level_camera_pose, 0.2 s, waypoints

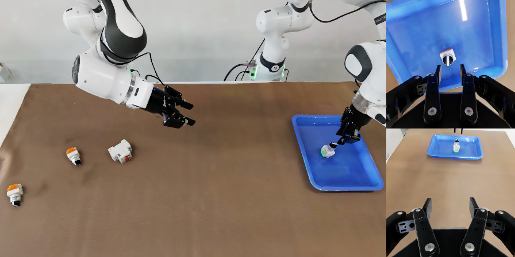R 4 628 516, 82 57 7, 9 -1 -100, 62. L 530 748 520, 0 100 -1, -24 -1 -97, 37. Camera 880, 1 80 59, 100 -2 0
R501657379582557507509499400062 L632687380500600499476499403037

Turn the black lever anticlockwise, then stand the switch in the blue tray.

R501657379582557508510500400062 L632680382500600500476500403036
